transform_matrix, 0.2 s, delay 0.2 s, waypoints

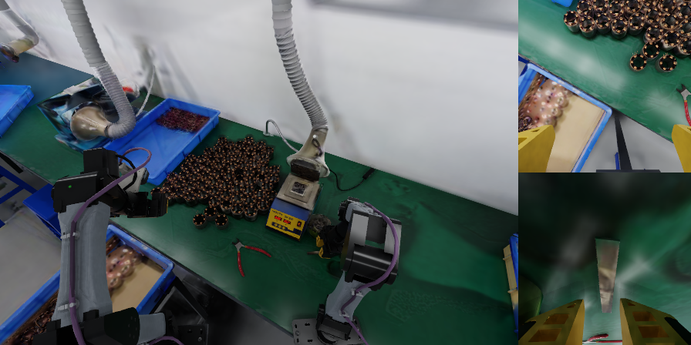R 249 -268 19, 0 37 -93, -100 -3 -1, 24. L 275 274 303, 45 0 -89, -2 -100 -1, 93. Camera -116 -43 855, 67 -2 -74, -5 -100 -2
right matrix: 0.027 -1.000 -0.001 0.249 -0.927 -0.026 0.374 -0.268 -0.374 -0.009 -0.928 0.019; gripper: 0.024
left matrix: 0.894 -0.025 0.447 0.275 -0.027 -1.000 -0.001 0.274 0.447 -0.011 -0.894 0.303; gripper: 0.093

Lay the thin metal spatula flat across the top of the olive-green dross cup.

right matrix: 0.019 -1.000 -0.006 0.247 -0.927 -0.020 0.374 -0.267 -0.374 -0.001 -0.927 0.010; gripper: 0.025
left matrix: 0.894 -0.025 0.448 0.275 -0.027 -1.000 -0.001 0.274 0.447 -0.011 -0.894 0.303
